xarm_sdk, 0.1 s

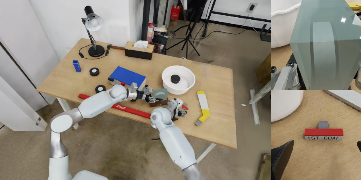R 640 -308 54, 70 -38 -61, -48 -88 0, 92. L 679 -171 60, 41 -84 -36, -90 -44 0, 42. Camera 30 -184 952, 58 17 -79, 28 -96 0
right.set_servo_cartesian([639.8, -308.5, 53.8, -180.0, -52.8, -28.8])
right.set_gripper_position(787)
left.set_servo_cartesian([678.9, -171.0, 60.3, -179.5, -68.7, -64.3])
left.set_gripper_position(364)

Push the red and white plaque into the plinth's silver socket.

right.set_servo_cartesian([645.7, -312.9, 46.7, -179.8, -52.8, -29.0])
left.set_servo_cartesian([678.7, -170.3, 59.4, -179.5, -68.6, -64.3])
left.set_gripper_position(0)
